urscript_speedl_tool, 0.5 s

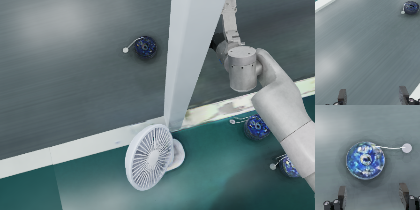R 153 999 422, -12 75 65, 98 -1 19, 70. L -392 844 133, 37 58 72, 88 1 -47, 71. Camera 1054, 0 98 22, 100 0 0

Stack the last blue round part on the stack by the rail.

speedl(in_tool([0.017, -0.010, 0.043, 0.00, 0.01, 0.00]), a=5) # right
rq_move(0) # right
speedl(in_tool([0.000, 0.000, 0.000, 0.00, 0.00, 0.00]), a=5) # left
rq_move(0) # left
